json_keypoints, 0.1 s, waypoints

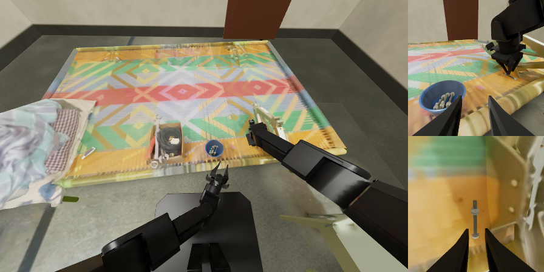R 531 -306 37, 4 -36 -93, 10 -93 36, 20. L 389 -86 100, 90 -44 0, -44 -90 1, 34. Base. Camera 216 25 699, 48 -4 -87, -3 -100 3
{"right": {"points": [526.9, -263.3, 148.6, 529.2, -287.6, 29.4, 533.1, -324.8, 43.8]}, "left": {"points": [281.0, -33.3, 99.9, 376.7, -110.4, 99.8, 400.5, -62.1, 99.4]}, "base": [0.0, 0.0, 0.000]}

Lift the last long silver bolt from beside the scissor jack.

{"right": {"points": [528.9, -263.3, 146.6, 531.0, -287.4, 27.3, 535.3, -325.2, 41.9]}, "left": {"points": [281.1, -34.9, 99.4, 377.3, -111.5, 98.9, 401.1, -62.2, 99.1]}, "base": [0.0, 0.0, -0.001]}
